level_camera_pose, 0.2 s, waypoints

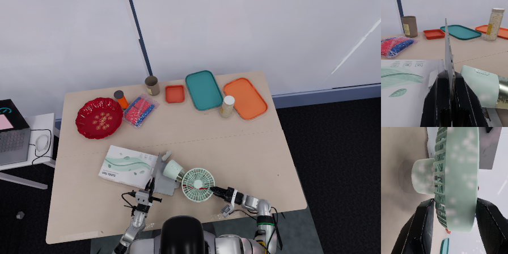R 82 995 140, -92 20 34, -18 -98 8, 38. L -175 937 175, 24 6 97, 97 0 -24, 1. Camera 1076, -1 91 41, 100 1 0
R521749285408520534482402508038 L456734294524506597597500476001

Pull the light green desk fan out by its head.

R521749285408520534481402507000 L456734294524506597597500476041
